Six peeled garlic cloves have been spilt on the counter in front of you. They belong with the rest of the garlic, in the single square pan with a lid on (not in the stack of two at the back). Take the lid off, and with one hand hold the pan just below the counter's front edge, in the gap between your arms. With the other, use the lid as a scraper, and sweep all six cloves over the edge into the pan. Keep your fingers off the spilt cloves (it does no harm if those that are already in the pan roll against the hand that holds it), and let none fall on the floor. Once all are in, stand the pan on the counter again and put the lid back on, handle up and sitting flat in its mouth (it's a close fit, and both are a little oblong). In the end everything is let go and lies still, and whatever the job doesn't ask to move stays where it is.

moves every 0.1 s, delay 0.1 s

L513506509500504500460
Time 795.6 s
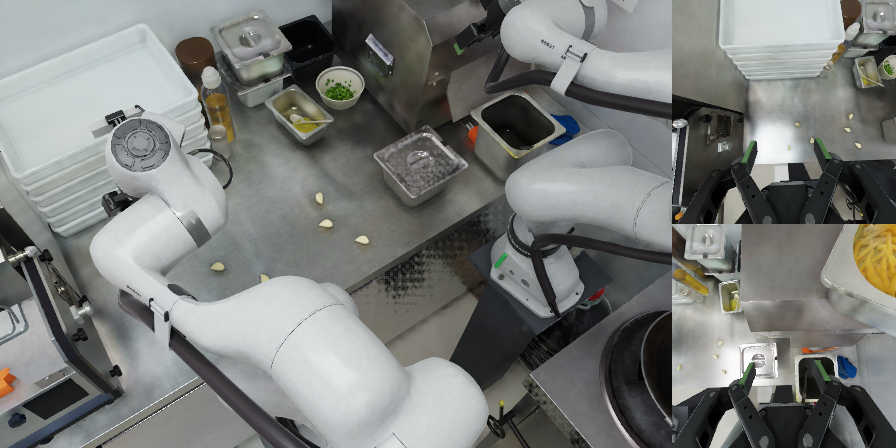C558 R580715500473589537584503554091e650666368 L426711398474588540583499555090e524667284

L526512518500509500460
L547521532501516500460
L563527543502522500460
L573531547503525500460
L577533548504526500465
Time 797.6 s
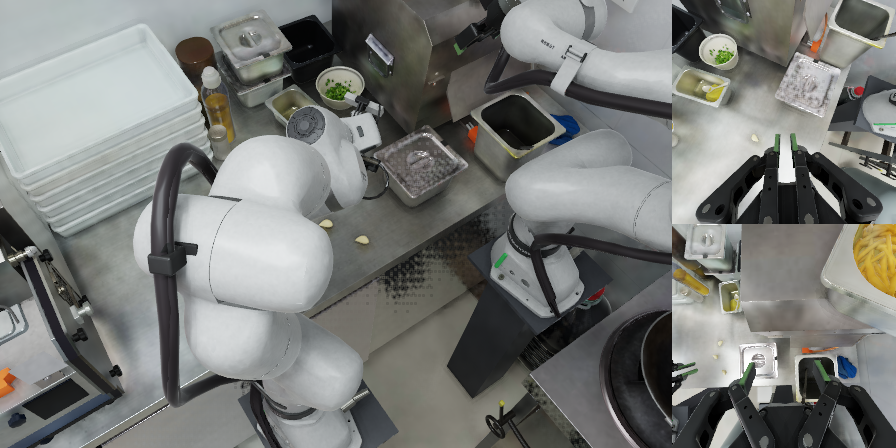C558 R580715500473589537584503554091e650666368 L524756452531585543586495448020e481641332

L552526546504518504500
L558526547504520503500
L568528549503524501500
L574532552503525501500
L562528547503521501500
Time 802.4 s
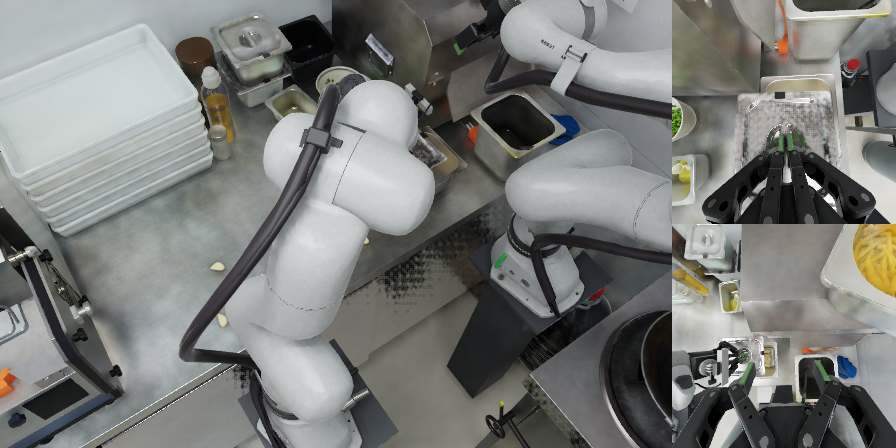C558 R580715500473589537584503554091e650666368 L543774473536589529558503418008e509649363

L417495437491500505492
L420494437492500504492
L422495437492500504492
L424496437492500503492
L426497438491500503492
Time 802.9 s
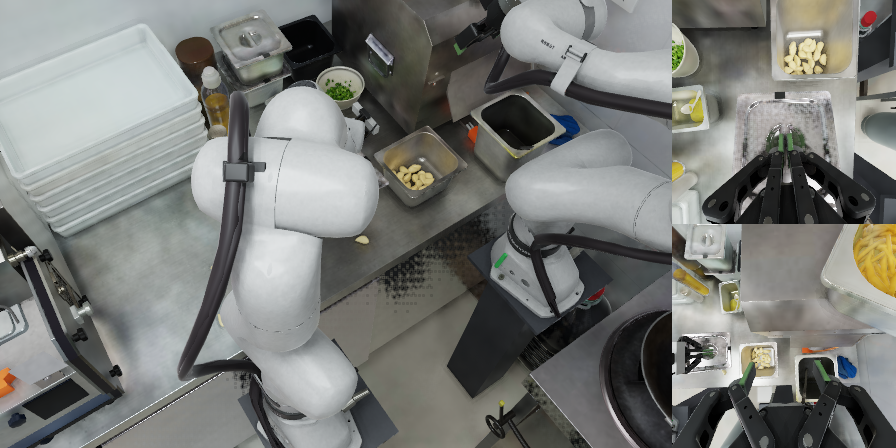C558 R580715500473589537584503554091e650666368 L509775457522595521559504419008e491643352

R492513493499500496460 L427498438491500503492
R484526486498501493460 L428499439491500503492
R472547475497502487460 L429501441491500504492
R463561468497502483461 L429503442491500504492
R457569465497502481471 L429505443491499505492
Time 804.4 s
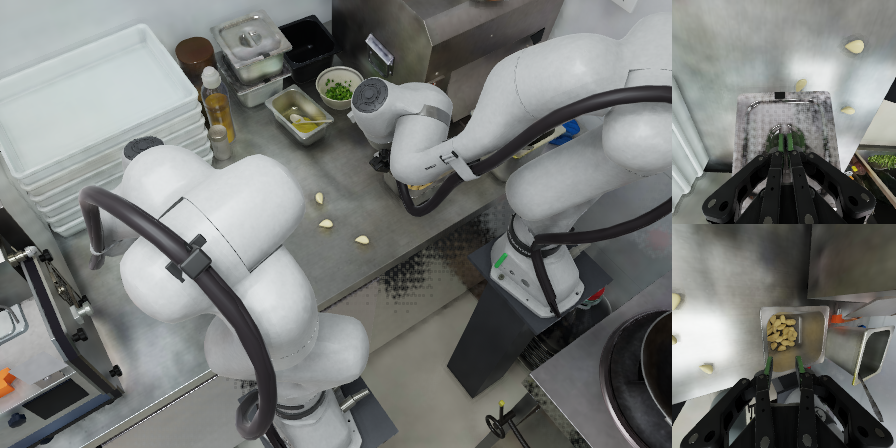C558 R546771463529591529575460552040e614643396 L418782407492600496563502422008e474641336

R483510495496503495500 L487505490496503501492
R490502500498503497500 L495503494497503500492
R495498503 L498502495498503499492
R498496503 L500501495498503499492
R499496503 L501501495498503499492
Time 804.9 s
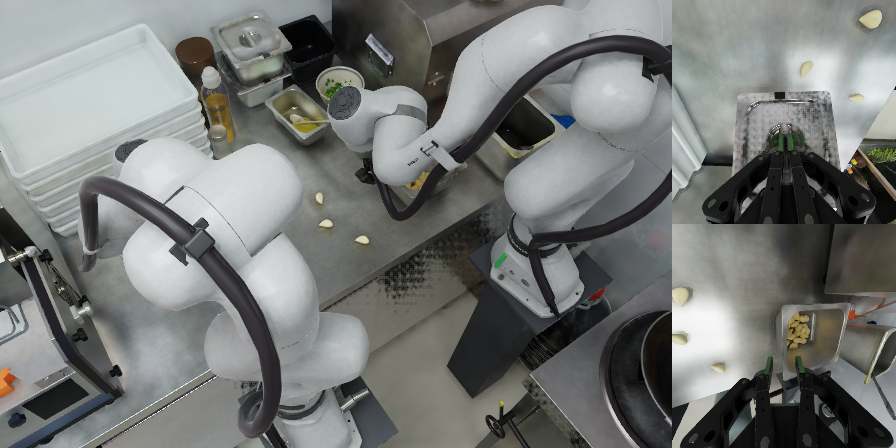C558 R541776460533591523575459553040e605642409 L413783405490599493563501422008e473642340

R499496502 L501501496
R499498502 L501501496
L502500497
L503500498
L503500499
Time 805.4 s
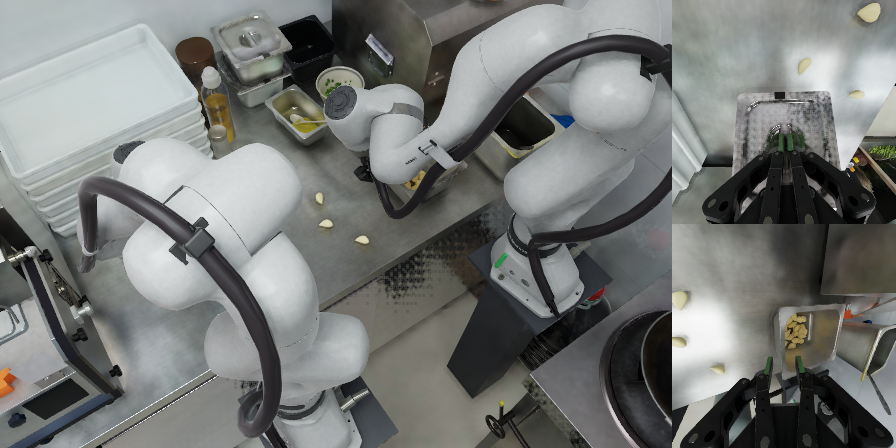C558 R540775460535591524575458551040e605642409 L412784404490599493561501421008e473642340

L502499499
hold
hold
hold
hold
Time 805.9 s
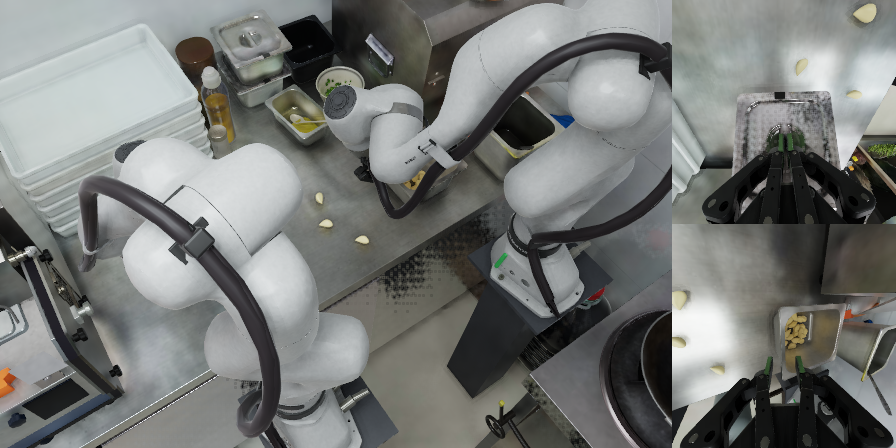C558 R541775460535591524575458551040e604642410 L413784404490599492560499420008e473642340

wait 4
R503512504
R506524508
R509533510499501501500
R510540509498502502500
R509539506497502502500
R507535503497501502500
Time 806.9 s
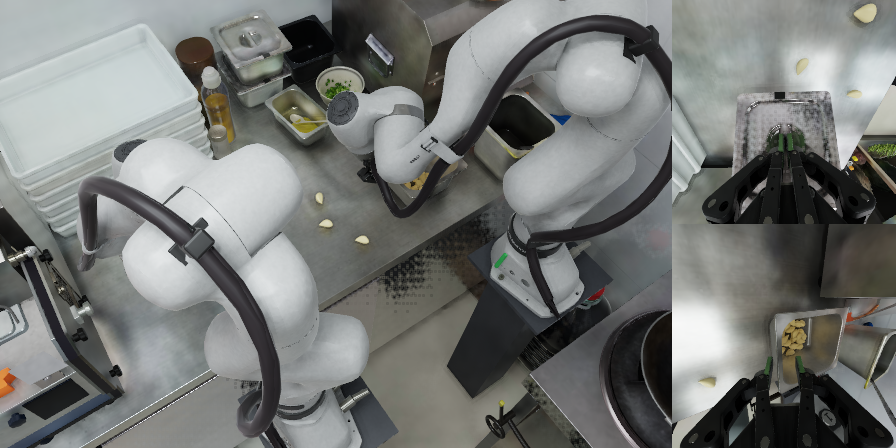C558 R543782465536590526574456550040e601642417 L413783404490599492560499420008e473642340

R504525499498501502494
R501517497498500502494
R500510497499500502495
R499506498
R499505499
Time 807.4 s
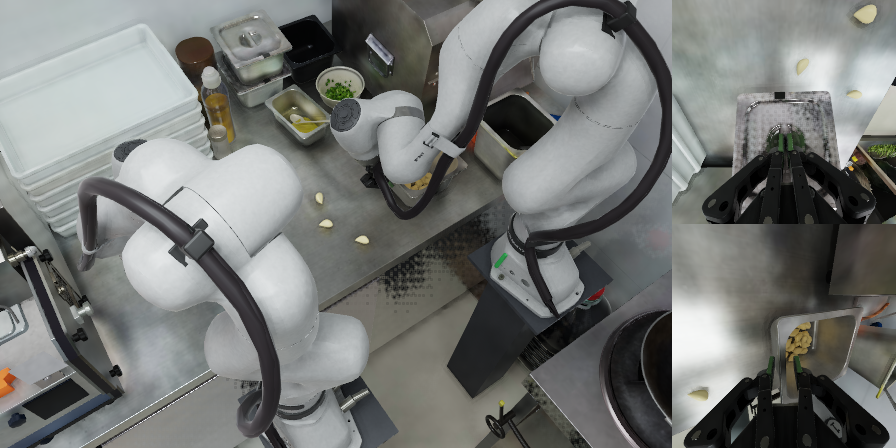C558 R545788465537590524574456550034e598643425 L413783404490599492561500421008e473642339

R499505498
R500504498
R502504499
R503502500499500501466
R503501500500500501466
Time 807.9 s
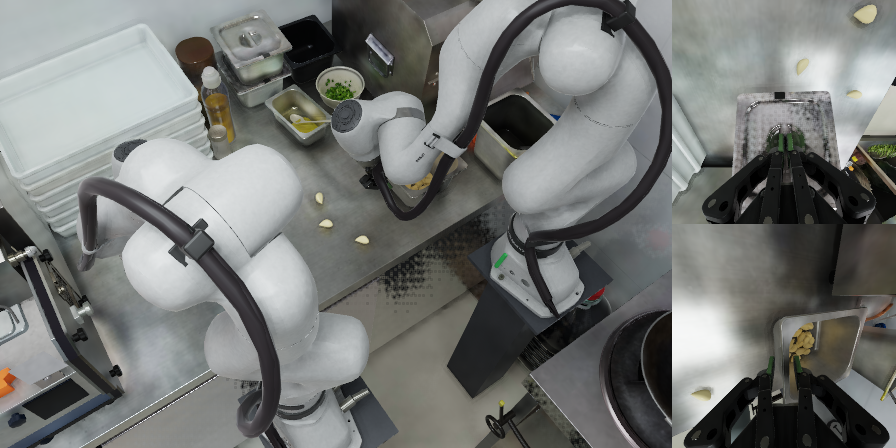C558 R544789465535591524575458551033e598643426 L413783404490599492561500421008e473642339

R502499501500500500468
R501498501500500500478
R500498501500500500487
R501497501500500500489
R501497501500500500489
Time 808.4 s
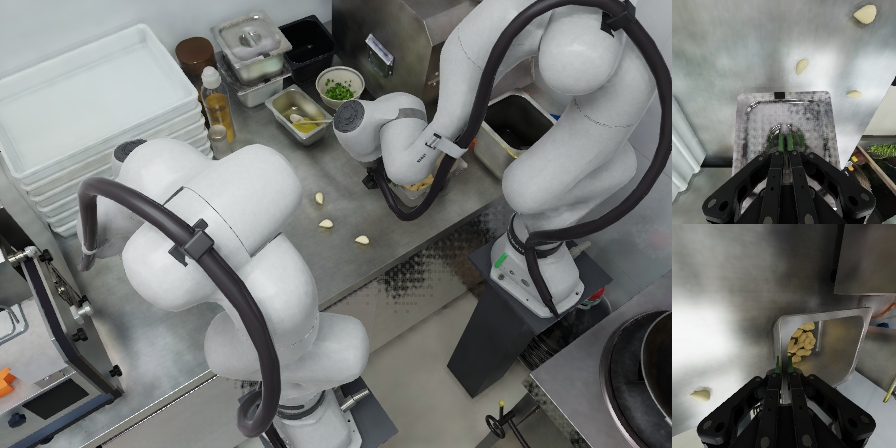C558 R545790465534591523576458551011e599643425 L413783404490599492561499421008e473642339

R500497501500500500489
R501486501
R501476500
R501465493501495499490
R503456485503490499490
R507462465505479498490
R512470448506471498490
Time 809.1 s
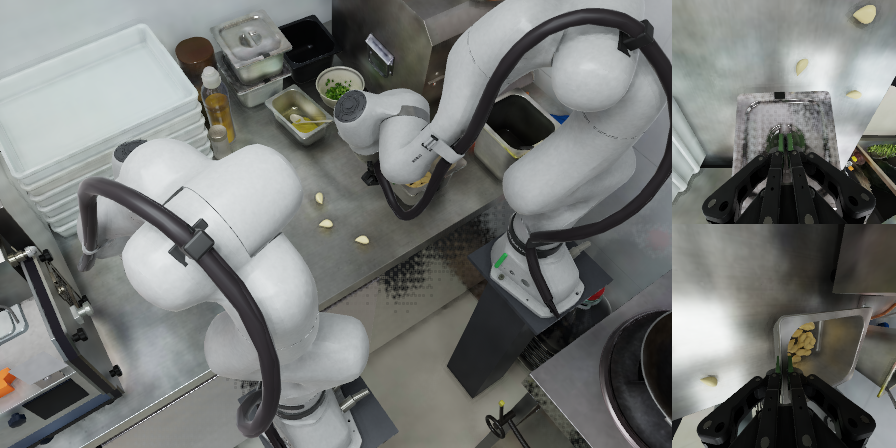C558 R543784461532592521574462555011e603642416 L413783404490599492561499421008e473642339

R516481434507464498490
R518488428507461499490
R517493427507459500490
R514495427507458501490
R512497427506457501490
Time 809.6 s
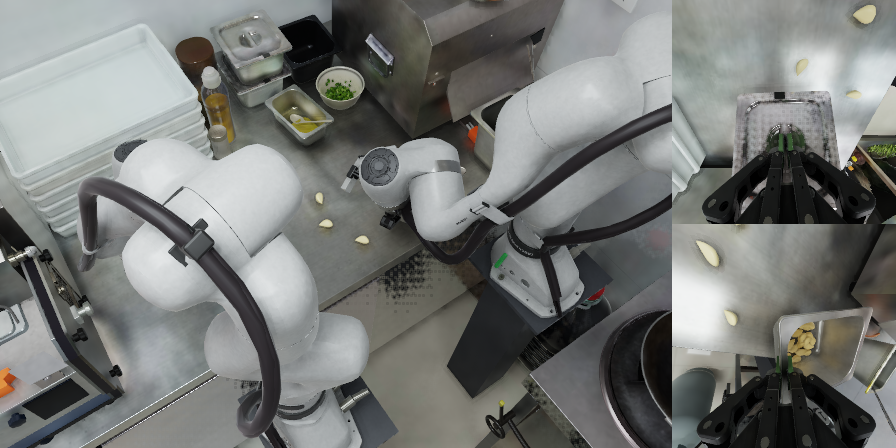C558 R547781434521591536544458580011e622644394 L413783404490599492561499421008e473642339

R510497426505457501490
R509498425504457501490
R509500423504458500490
R508501422504458500490
R508502420504458500490
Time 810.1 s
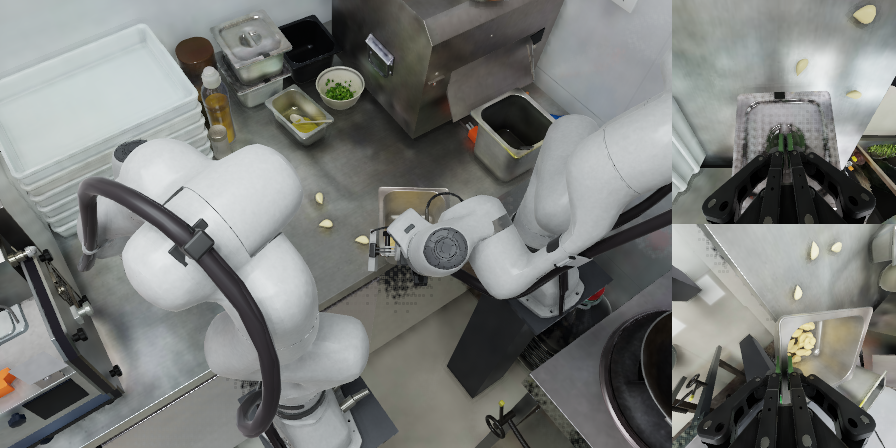C558 R551781405497589546498454589011e643648393 L413783404490599492561499421008e473642339

R507508425503461499490
R506512429503464498490
R504524442502472498490
R503535453502477497490
R501549469501486496490
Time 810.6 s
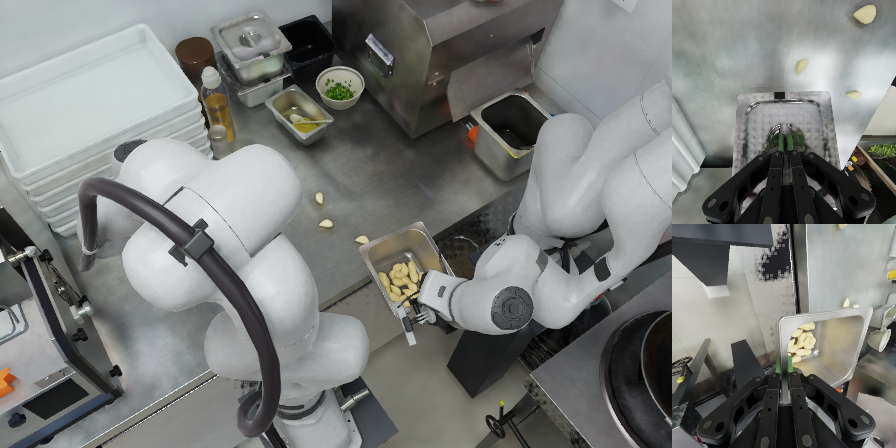C558 R554786381474586543460450577011e646650393 L413783404490599492561499421008e473642339

R500559479500493496490
R500564485498498496490
R499567486497500497490e446528434
R497561488497501498490e457534437
R494556491e465539441 L500500500501499500492
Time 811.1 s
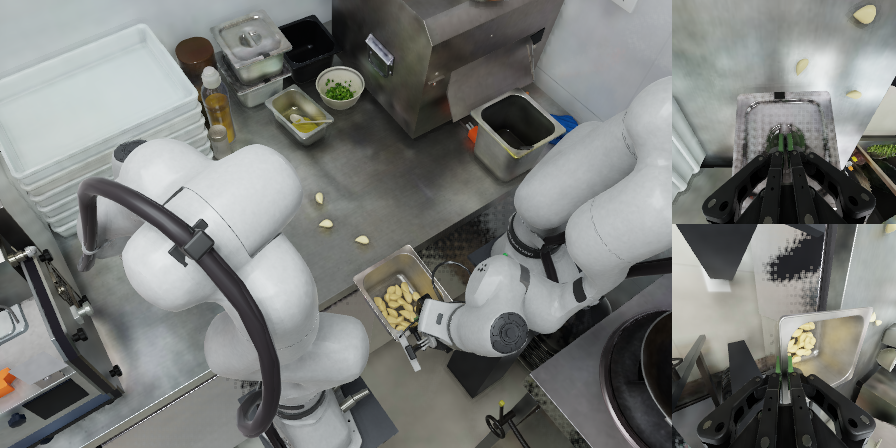C558 R555806378473587541451451572011e630653376 L413783404490599492561499421008e473642339

R493538492 L500500500
R492522491 L501500501
R494510486 L501501501
R496504481
R498502481
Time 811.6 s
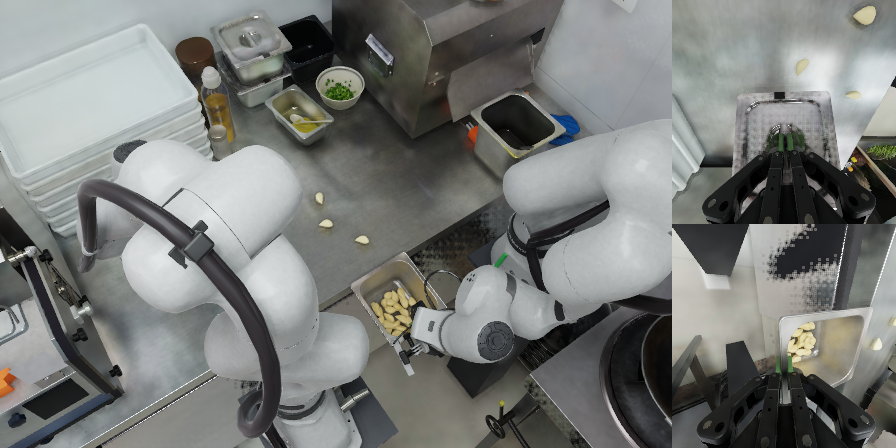C558 R553817381474586543451450571011e623662363 L413783404491599492561500421008e473642339

R498501481497501501490
R499501485
R499500491
R500500497
hold
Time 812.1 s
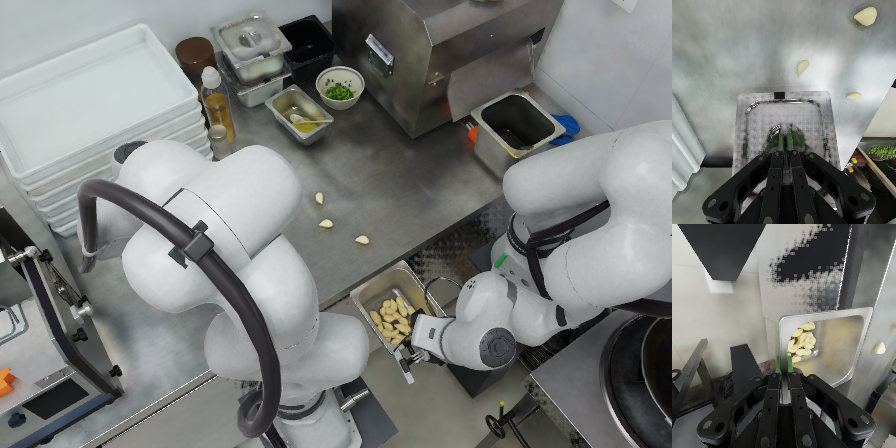C558 R553817376472587540452451573011e623662363 L413783404490599493561500421008e473642339

R501500502
R502500501
R502500501
hold
hold
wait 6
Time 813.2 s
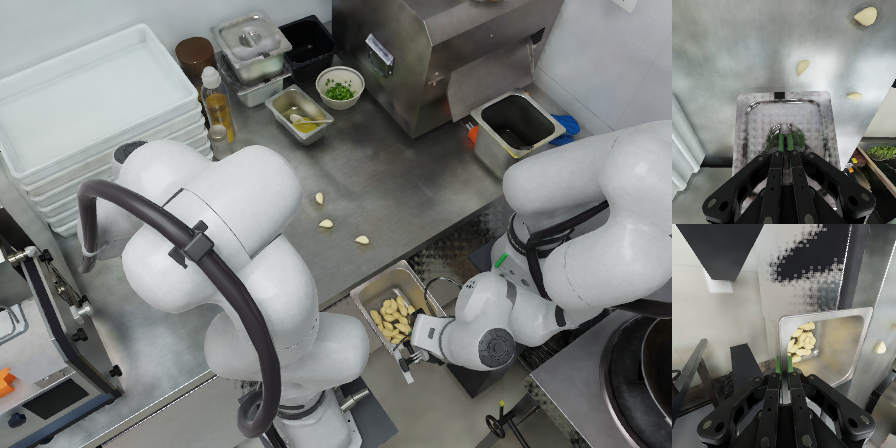C558 R553818377473587541452451573011e623662363 L413783404490599493561500421008e473642340

R500500500 L500513500
R500500501498499499490 L500526500
R500501502497499498490 L500531500
R500501503497499498490 L500532500
R500501502496499498490 L507523507497503501492
R500500501497498498490 L514515514498503501492
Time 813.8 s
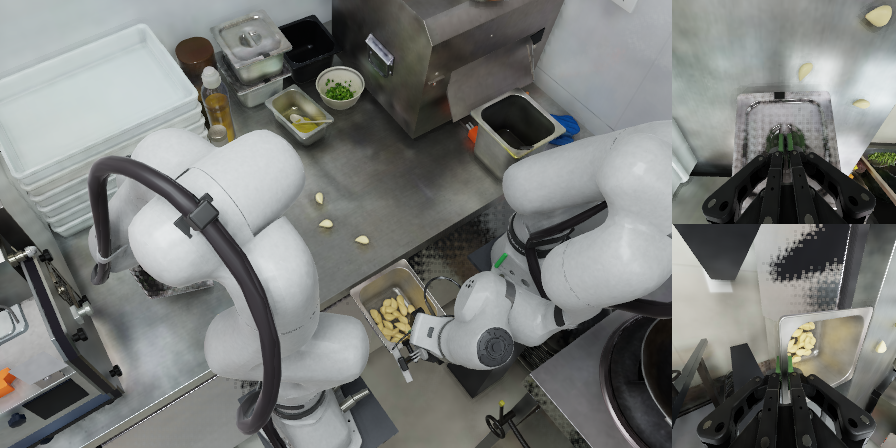C558 R553818377474587541453451573011e622662363 L414791404491599494563501423008e474643347

R501500500497498498490 L525508524498503501492
R501500499497497498490 L534504530
R501500499497497498490 L539502534
R501500500498497498490 L541501535
L541501534
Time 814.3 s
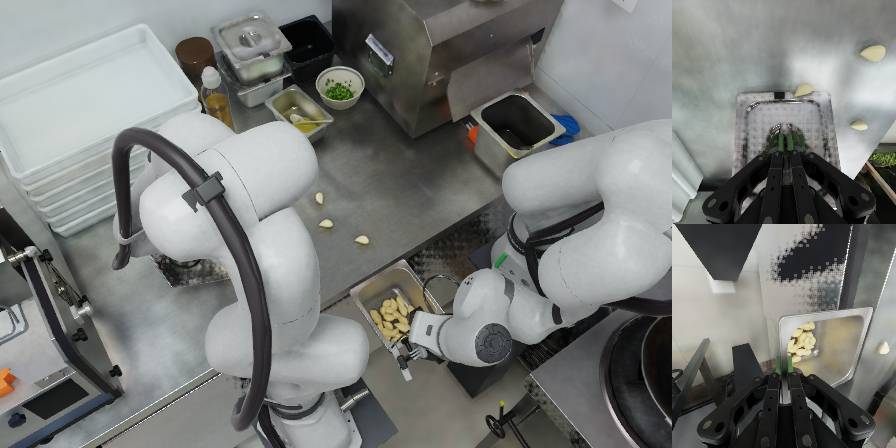C558 R553818377474588539452453574011e621662363 L425794413490599494561501421008e477644354

L541500534
L540500534
L540500534
L540500533497499500492
L540500533497499500492
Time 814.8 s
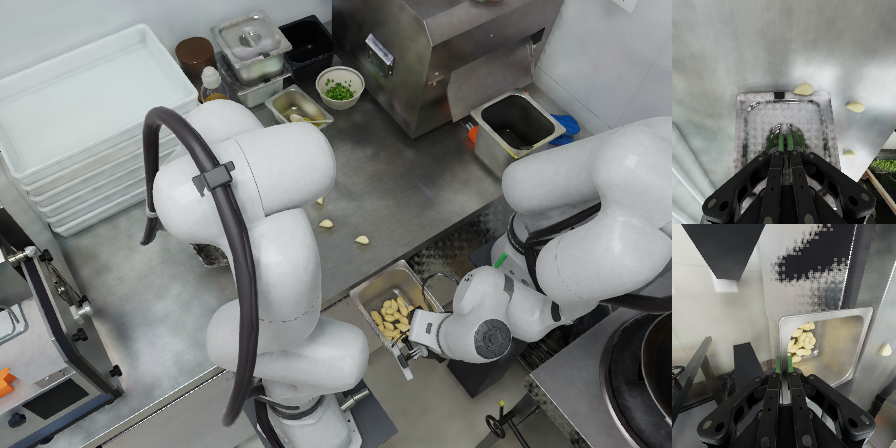C558 R553818377475589538450455574011e620661364 L442794426490599496561502421008e481644357

L540501533497499500492
L541501533496500501492
L539501535496503501492
L538501537496507501492
L529501537496517501492
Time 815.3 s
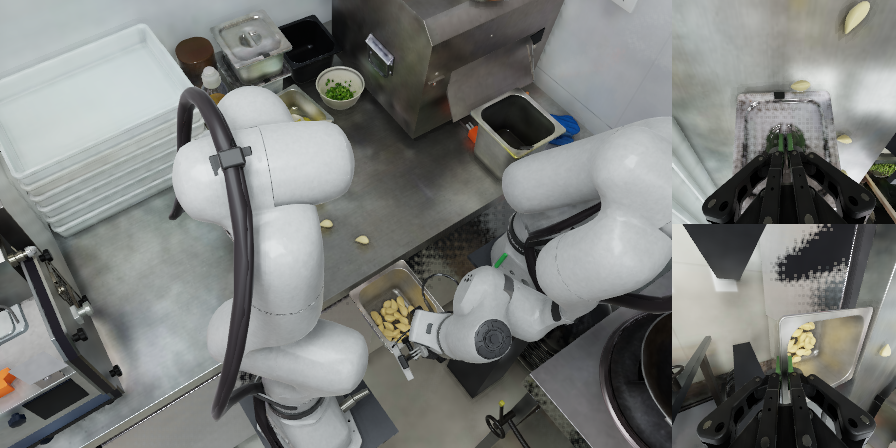C558 R553818377475589538450455574011e620661364 L458793438490599496559503420008e486646362

L521502535496525501492
L516502532496531501492
L513503530496534501492
L515502528496536501492
L516502527497537501492
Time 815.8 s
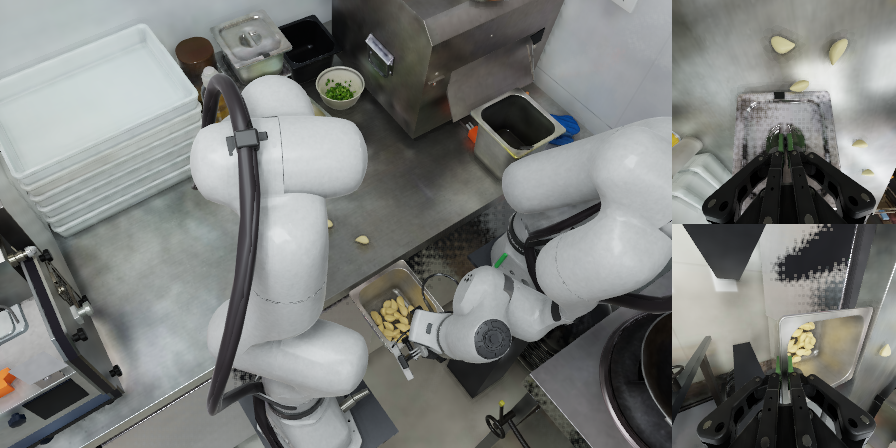C558 R553818377475589538450455574011e620661364 L467793450488599499531503405008e490648368

L518502526497538501492
L520503525497538501492
L522503523498539501492
L523503521499539501492
L524503518499539501492
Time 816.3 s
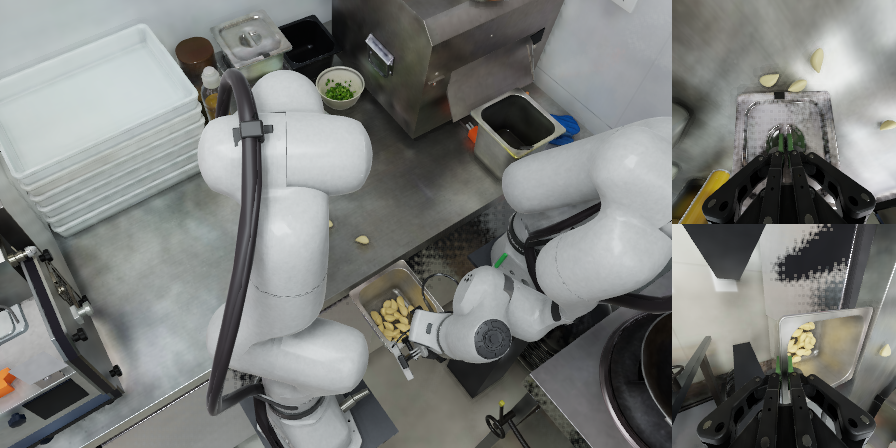C558 R553818377475589538450455574011e620661364 L477793458489599503486501401008e491649371

L525503515499539502492
L526503512499539502492
L528503509499539502492
L529503505499539502492
L529503501499539502492
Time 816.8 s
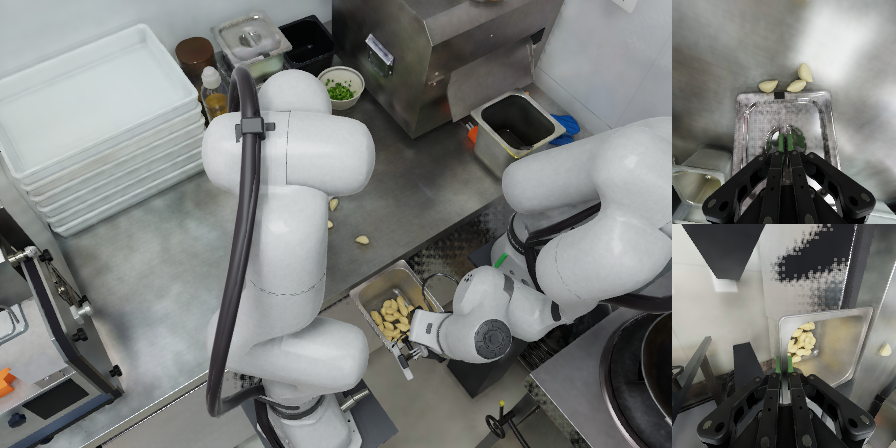C558 R553818377475589538450455574011e620661364 L488793462491599508443501418008e492650372

L530504489499533501492
L530505477498527500492
L529505464496518498492
L528503455495511497492
L527500451494506496492
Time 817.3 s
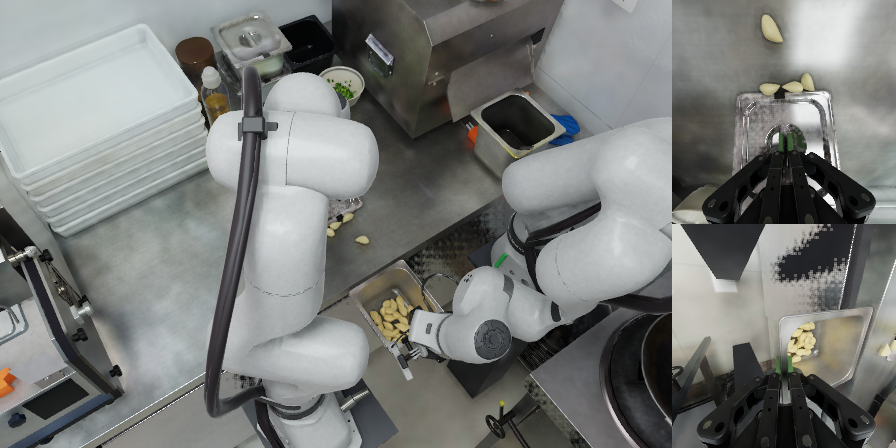C558 R553818377475589538450454574011e620661364 L500795459494599508420500440008e493650372

L526499448494504496492
L523498452494503496492
L519498457495503497492
L511496470496502498492
L504495481498502499492
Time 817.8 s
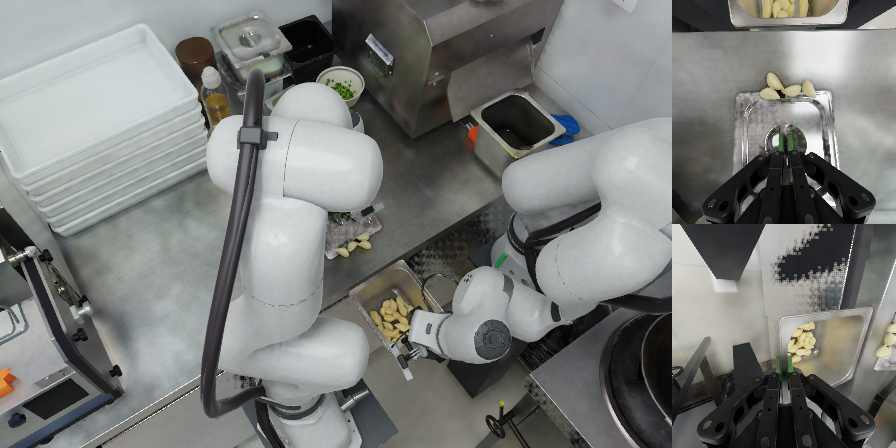C558 R553818377475589538450454574011e620661364 L511797443500600502418501443008e494647366

L500494489
L499495492
L499495494
L499496494
L499496495
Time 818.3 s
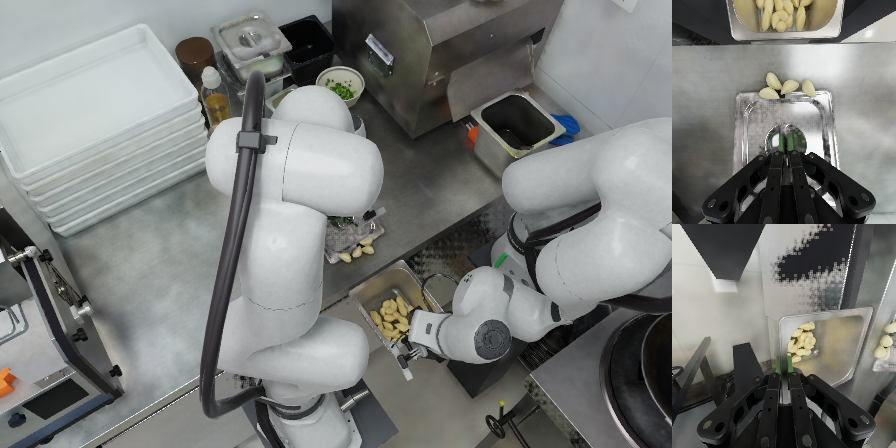C558 R553818377475589538450454574011e620661364 L512797440500600501418501443008e494646364

L499497495
L500498497
L500499498
hold
hold
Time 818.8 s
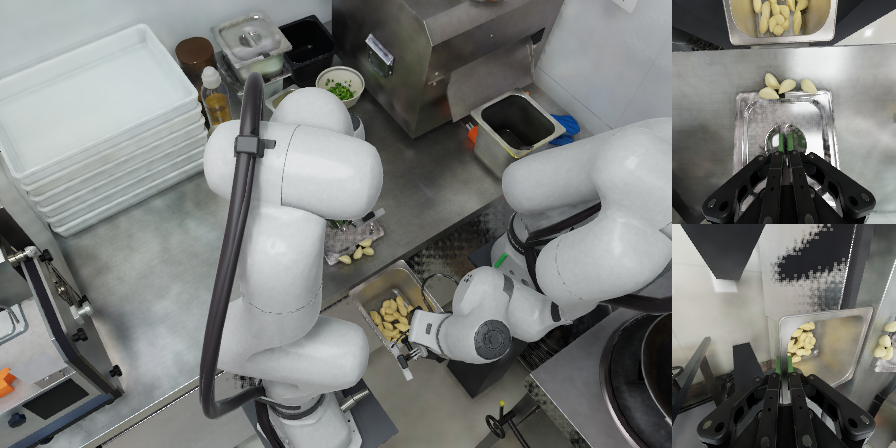C558 R553818377475589538450454574011e620661364 L511796439500600501417501444008e494646362

hold
hold
hold
hold
hold
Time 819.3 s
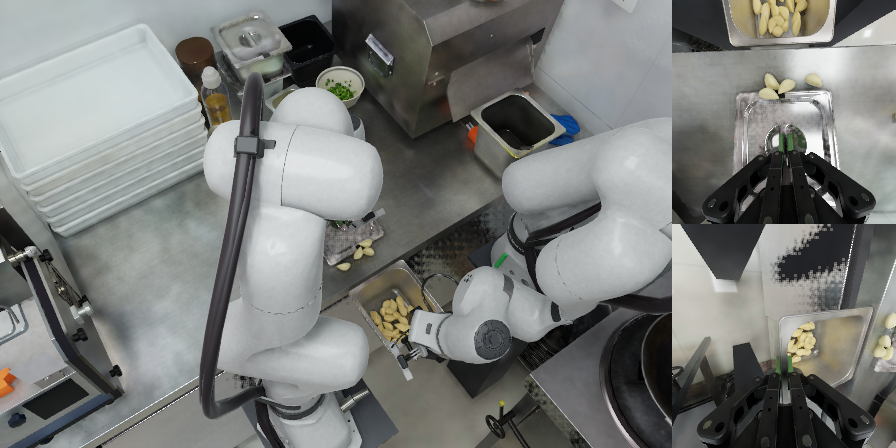C558 R553818377475589538450454574011e620661364 L511796439500600500417500444008e494646362

hold
hold
R495499499 L506500493
R489498498 L511500486
R489498498 L515500478
R490498499 L517500472
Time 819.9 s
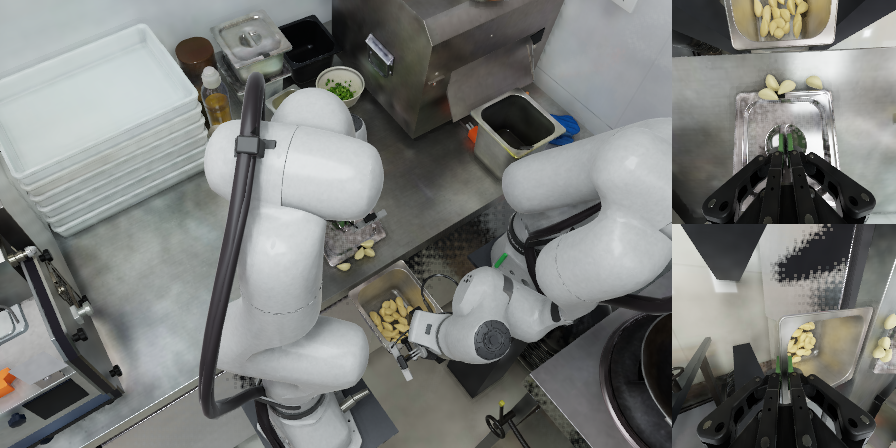C558 R552818377474589538450454574011e620661364 L513796437500600500416500445008e494646362

R493498501 L517498470
R495499502 L517497470
R496499503 L517497471
R496499503 L517497472502498500492
R496499502 L518498472503498500492
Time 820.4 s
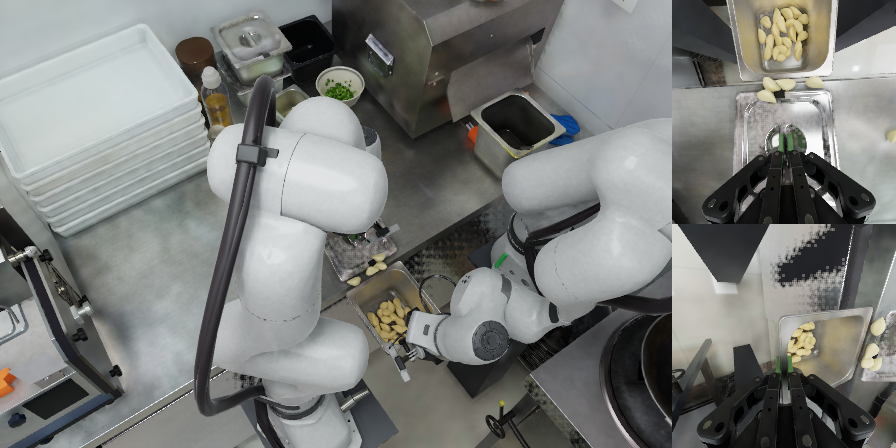C558 R551817376474589538451454574011e619661364 L519797427500600497416498446008e496644358

R497499502 L518498473503498500492
R498499501 L513498481504498499492
L508498489504498499492
L503497495504498499492
L501498498503498499492
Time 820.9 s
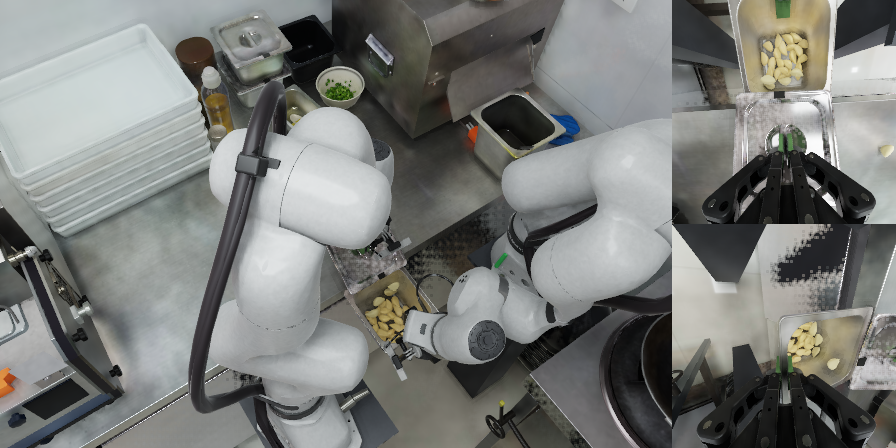C558 R550817377474589538451454574011e618661364 L524797420499600497416498446008e496643353

L502498500503498499492
L502499500503498499492
L502499499503498499492
hold
hold
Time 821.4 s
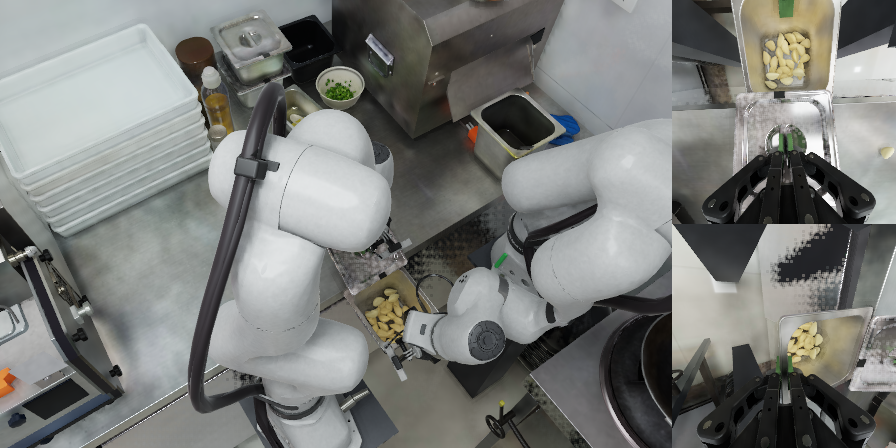C558 R550817377474589538450454574011e618661364 L524796420500600499417500445008e496643352

hold
hold
hold
hold
hold
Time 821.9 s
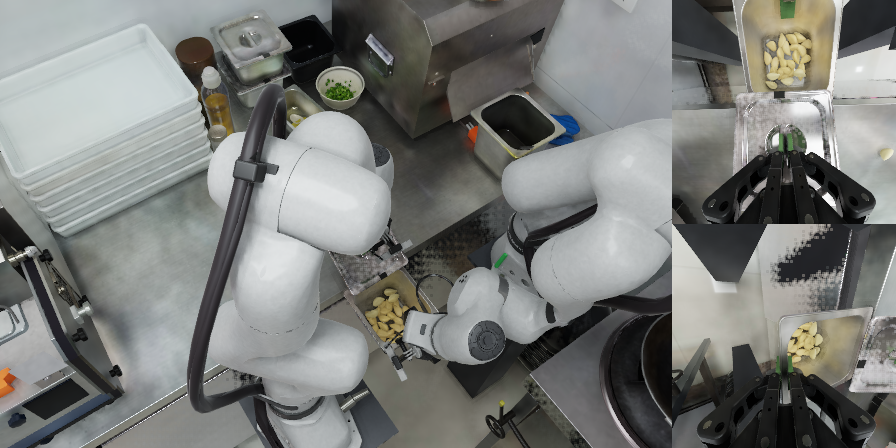C558 R550817377474589538450454574011e618661364 L525796419501600500417501444008e496642351

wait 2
L496491506
L492482512
L480472515500497501492
L469465516499493502492
L450468507499484504492
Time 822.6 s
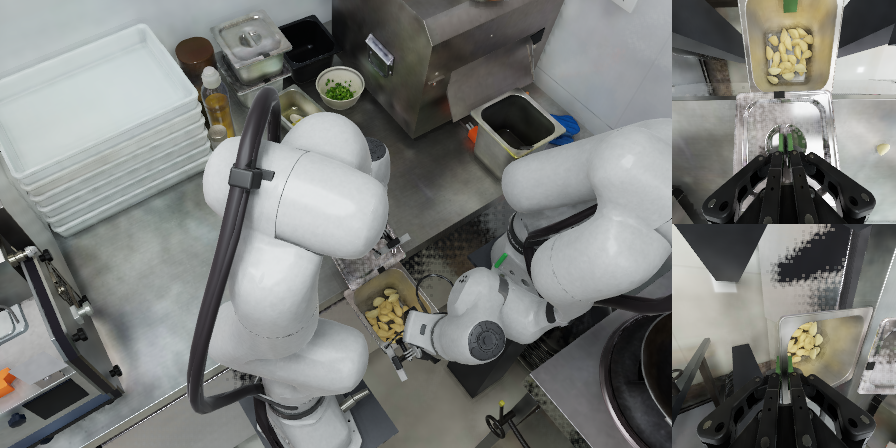C558 R550817377474589538450454573011e618661364 L522792422501600502419502441008e495642348

L435475498500476505492
L422483487500469507492
L415490479500465508492
L413492474500463508492
L413493473501462508492
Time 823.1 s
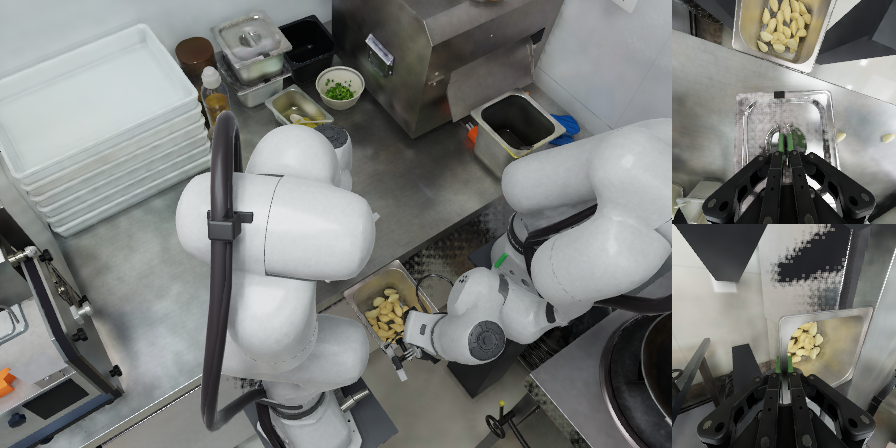C558 R550817377475589538450454573011e618661364 L499786422496600502444500417008e490640337

L416492471501461509492
L418492469500461509492
L421491465499461510492
L424491462499462510492
L427491457498462511492
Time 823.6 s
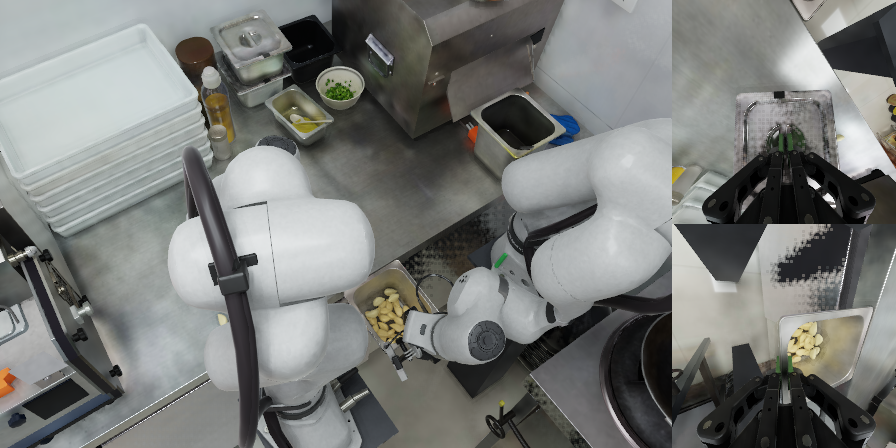C558 R550817377475589538450454573011e618661364 L469784413487599500491498400008e490640329

L430491453497462511492
L433491448496462512492
L436490444495462512492
L440490439494462512492
L443489435493462513492
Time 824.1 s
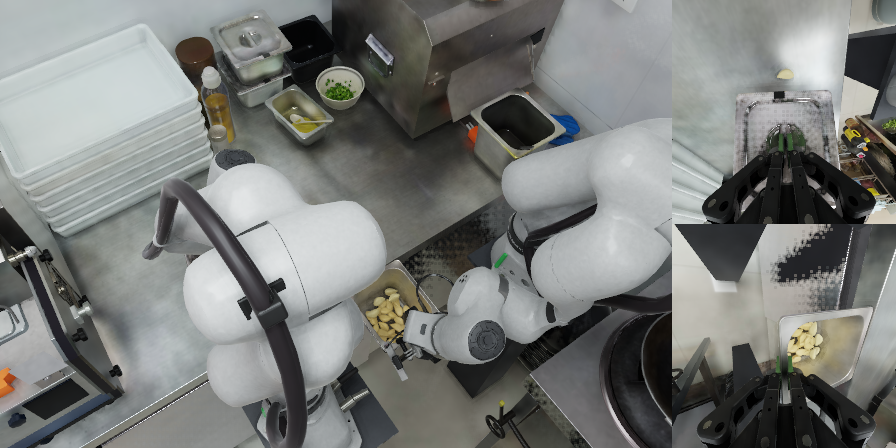C558 R550817377475589538450454573011e618661364 L445782396479597489541498409008e495641324

L448489432492463513492
L451489430491464513492
L461490441492472511492
L470491453493478509492
L481493470494487506492e501500501
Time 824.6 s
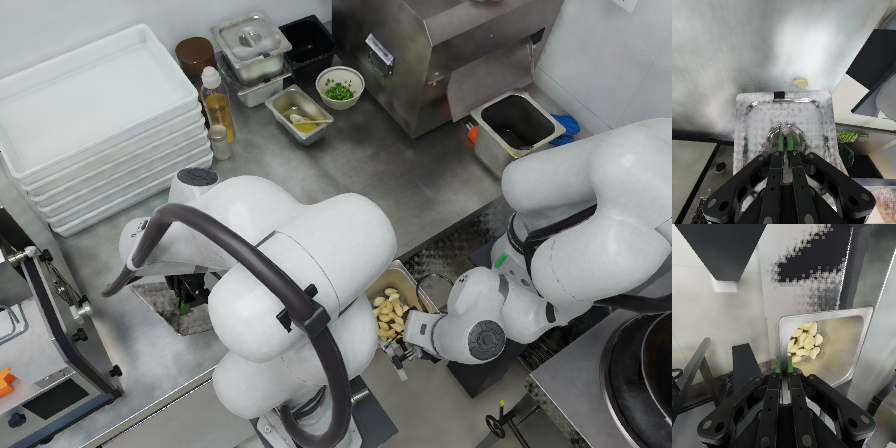C558 R550817377475589538450454574011e618661364 L428780374477593472577500436008e499641323

L488494482495494504492e500500500
L491495490496498503492
L493495493496500502492
L493495494496500502492
L494495494496500502492
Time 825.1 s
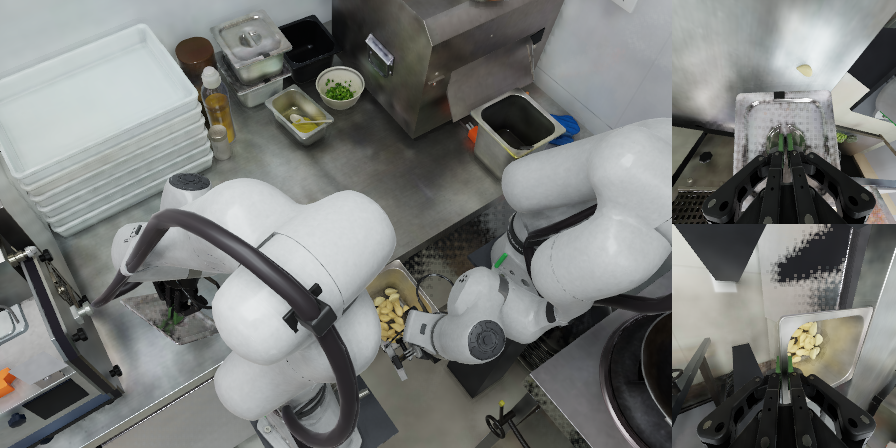C558 R550817377475589538450454574011e618661364 L426780369477592469582501442008e500641323

L494495495497500502492
L495495498
L496496500
L497498500
hold
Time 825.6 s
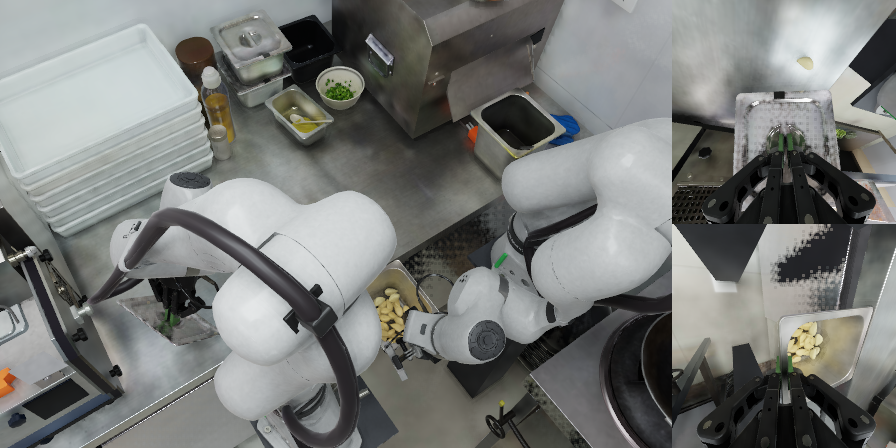C558 R550817377475589538450454574011e618661364 L424779368475591466582501443008e500641323

hold
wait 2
R497500496 L500514500
R495500493 L501527500
R492500489499501500490 L503533502
R490500486 L506537505
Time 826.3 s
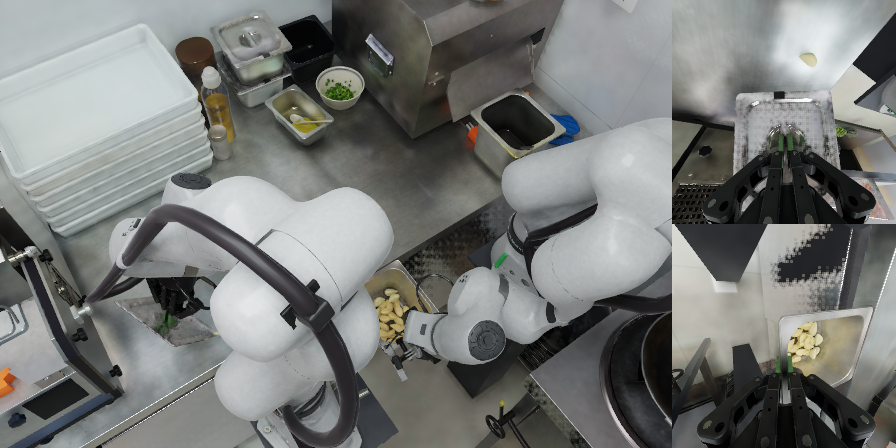C558 R550817377475589538450454574011e618661364 L423779367473590465582502442008e499641324

R492500489 L513530516501501497492
R494501493 L518522526501502497492
R496502497 L524515539503503497492
R497502499 L530511548504504497492
R497502499 L533514551511506491492
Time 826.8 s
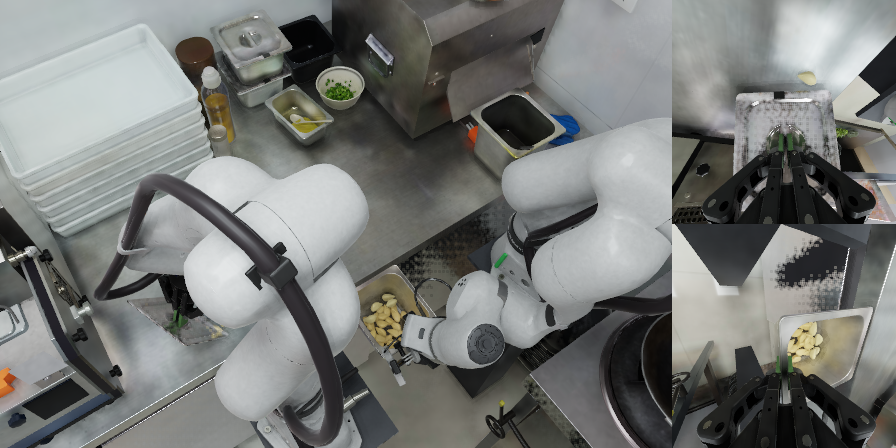C558 R548817373474589537451455575011e618661364 L427787372473590465580501441008e491640333

R497502499 L533518551518509484492
R497502499 L531521548520514480492
R498502498 L529521544520517479492
L533517542514519485492
L537512542508520491492
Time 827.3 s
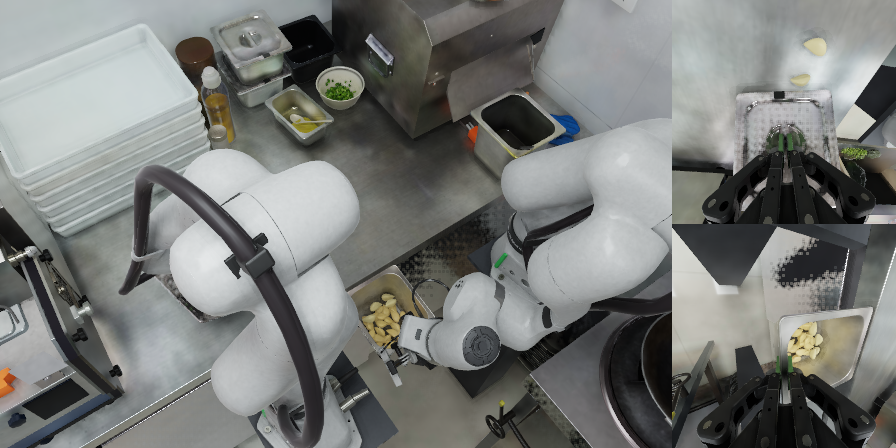C558 R547817373475589537451455575011e617661364 L438791391486598486571500430008e488640335

L542509542504517495492
L545506542503514497492
L546505542502510497492
L546505541502508498492
L547506539502506498492
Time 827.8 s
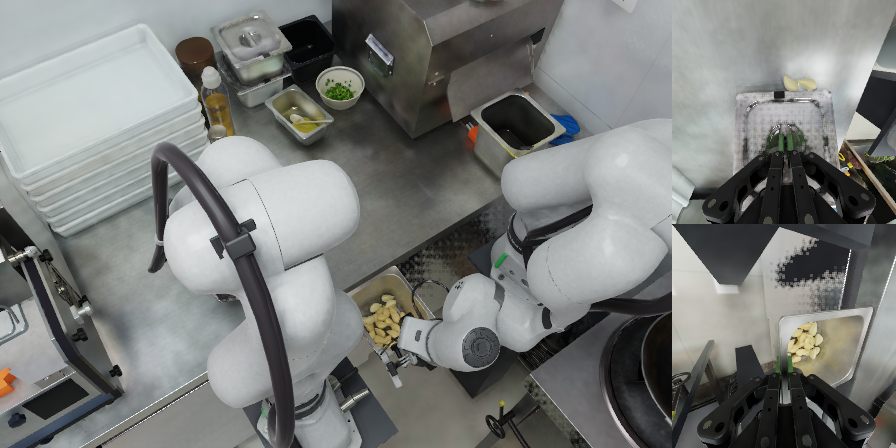C558 R547817373475589537451455575011e617661364 L453792404488599492555500417008e487640339

L548506538501505498492
L549506537500506498492
L548506536500508498492
L542506535499516498492
L535506534499524498492
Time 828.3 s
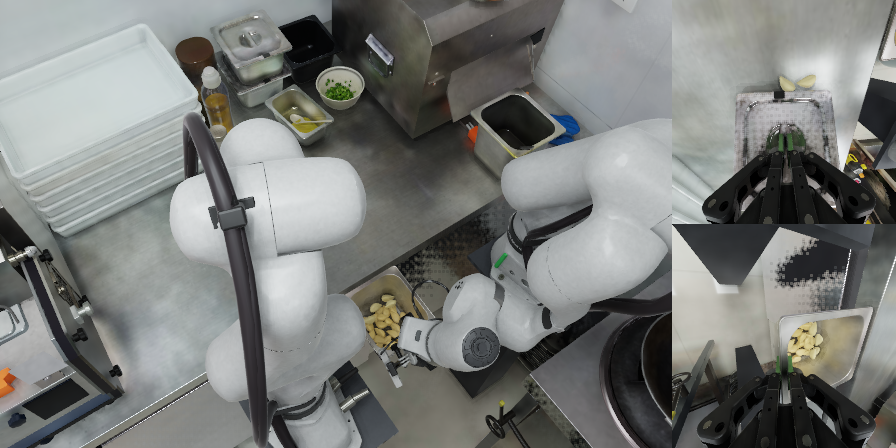C558 R547817373475589537451455575011e617661364 L468792417487599496546502411008e488641344

L529507532498530497492
L525507530498534497492
L525508528498536496492
L527509526499537495492
L531509524499538494492
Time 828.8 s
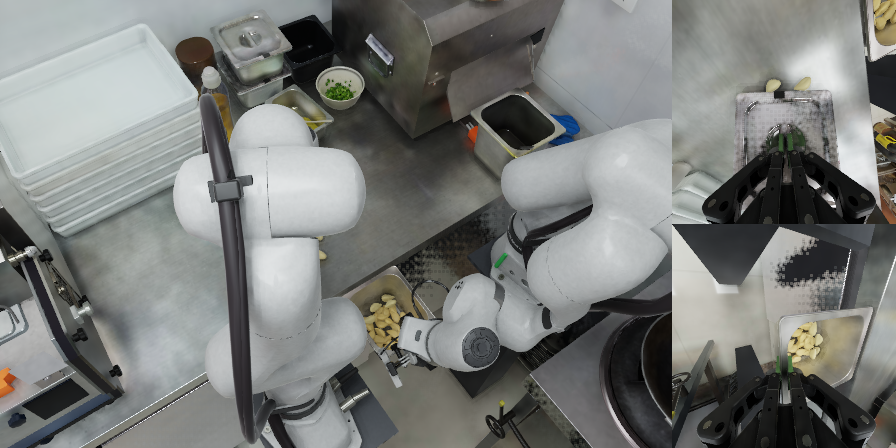C558 R547817373475589538451455575011e617661364 L480792428487599499508500400008e488642351

L534510522499538494492
L537510519499537493492
L538509517499537493492
L539509514499537493492
L539509511499537493492
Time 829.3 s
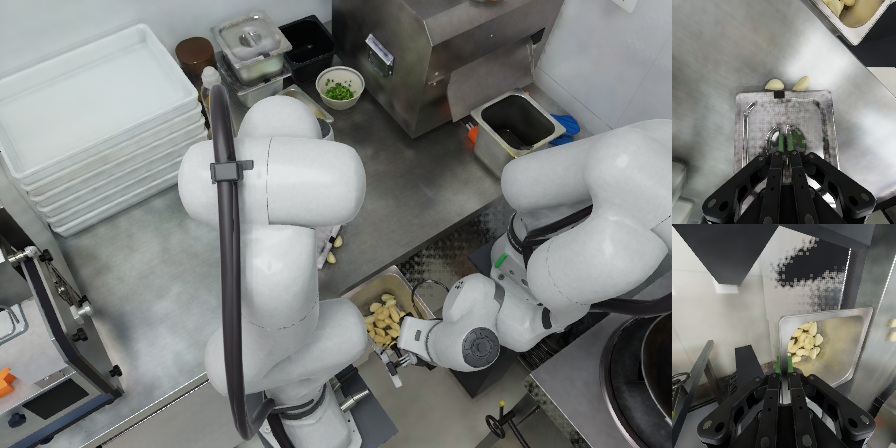C558 R547817373475589538451455575012e617661364 L491793434492600501460498408008e488643356

L540509507499537494492
L540509505498537494492
L538508499498532494492
L536508493497526494492
L524507494498517495492
